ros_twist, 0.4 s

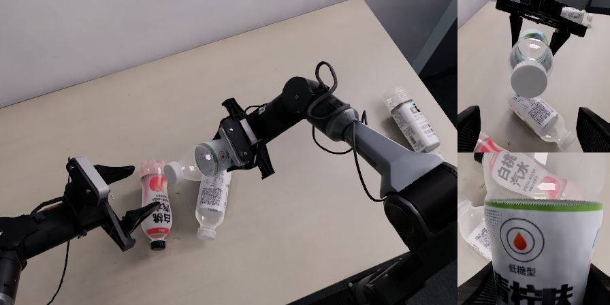R 345 -108 176, 14 59 -80, 96 13 26, 58. L 295 67 264, 26 -86 -45, -96 -27 -2, 73. Camera 1 18 945, 40 -16 -90, -36 -93 0

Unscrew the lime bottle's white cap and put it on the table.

right_twist: {linear: {x: 0.001, y: 0.000, z: -0.001}, angular: {x: 0.00, y: 0.00, z: 0.00}}
right_gripper: {position: 0.017}
left_twist: {linear: {x: 0.000, y: -0.001, z: -0.001}, angular: {x: 0.00, y: 0.00, z: 0.00}}
left_gripper: {position: 0.072}
